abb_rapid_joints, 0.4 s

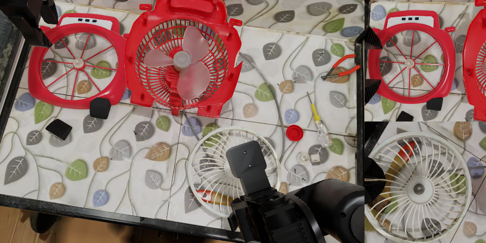R joints -55 -59 78 -144 -134 37 -81, 237 -115 69, 22 11 -97, 48 -88 1, 3. L joints -115 52 -121 -94 22 37 -71, 510 321 156, -1 0 -100, -100 -3 1, 46. Camera 161 -6 776, 31 5 -95, 15 -99 0
T_ROB_R: MoveAbsJ [-54.6,-59.2,78.1,-143.8,-134.2,37.1,-81.4], vmax, fine, tool0;
T_ROB_R: g_MoveTo 2.5;
T_ROB_L: MoveAbsJ [-114.8,52.2,-120.7,-94.0,22.4,37.3,-71.2], vmax, fine, tool0;
T_ROB_L: g_MoveTo 46.4;

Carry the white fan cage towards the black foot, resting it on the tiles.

T_ROB_R: MoveAbsJ [-57.6,-45.6,86.1,-142.3,-133.4,30.2,-87.5], vmax, fine, tool0;
T_ROB_R: g_MoveTo 0.0;
T_ROB_L: g_MoveTo 47.3;
